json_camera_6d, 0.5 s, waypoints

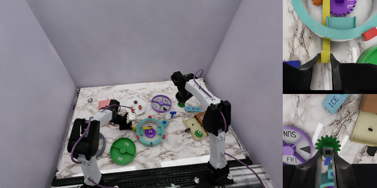R 277 56 926, 39 39 83, 54 63 -55, 18. L -65 220 912, 78 39 49, 3 76 -65, 16. Camera 882, -2 -65 -76
{"right": {"position": [0.277, 0.056, 0.926], "rotation": [0.743, -0.668, -0.035, 0.542, 0.632, -0.554], "gripper": 0.018}, "left": {"position": [-0.065, 0.220, 0.912], "rotation": [0.620, -0.526, -0.583, 0.030, 0.758, -0.651], "gripper": 0.016}}

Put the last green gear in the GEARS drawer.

{"right": {"position": [0.337, 0.139, 0.869], "rotation": [0.860, -0.416, -0.297, 0.137, 0.747, -0.651], "gripper": 0.006}, "left": {"position": [-0.062, 0.220, 0.912], "rotation": [0.628, -0.529, -0.571, 0.042, 0.756, -0.654], "gripper": 0.001}}
